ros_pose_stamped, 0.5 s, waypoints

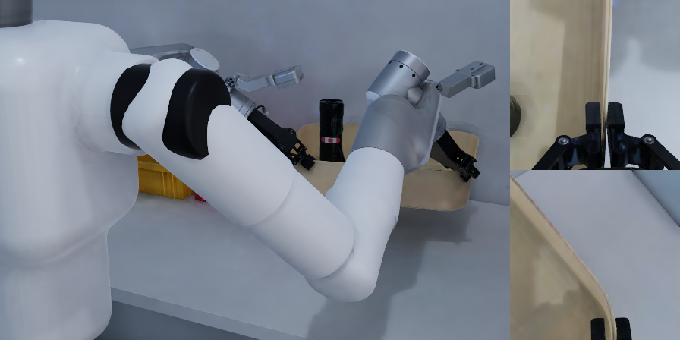R 617 -388 149, 63 -31 -71, -48 -87 -5, 6. L 559 -127 145, 23 -79 -58, -97 -22 -9, 4. Camera -533 -595 588, 82 44 -36, 47 -88 0
right_pose: {position: {x: 0.6173, y: -0.3877, z: 0.1494}, orientation: {x: 0.892, y: -0.241, z: 0.374, w: 0.073}}
right_gripper: {position: 0.0064}
left_pose: {position: {x: 0.5586, y: -0.1268, z: 0.1448}, orientation: {x: 0.680, y: -0.571, z: 0.382, w: 0.257}}
left_gripper: {position: 0.0039}

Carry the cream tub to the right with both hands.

right_pose: {position: {x: 0.5869, y: -0.4542, z: 0.1433}, orientation: {x: 0.878, y: -0.287, z: 0.372, w: 0.094}}
right_gripper: {position: 0.0000}
left_pose: {position: {x: 0.5574, y: -0.1871, z: 0.1403}, orientation: {x: 0.646, y: -0.605, z: 0.370, w: 0.282}}
left_gripper: {position: 0.0000}
